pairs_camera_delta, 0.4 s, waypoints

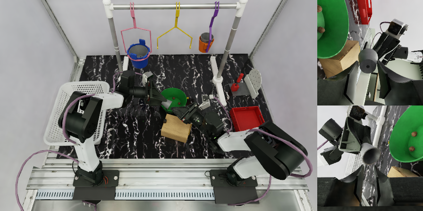R 74 16 809, -63 -63 45, 40 23 89, 20. L 22 -22 838, 98 6 17, 18 -44 -88, 35. Camera 850, -2 -51 -86

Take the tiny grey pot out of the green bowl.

R: position x=-2 y=-8 z=-9 rotation rx=+1.9 ry=-1.4 rz=+2.2 grip=+1 | L: position x=-11 y=+6 z=+5 rotation rx=-6.9 ry=+7.3 rz=-3.7 grip=-13
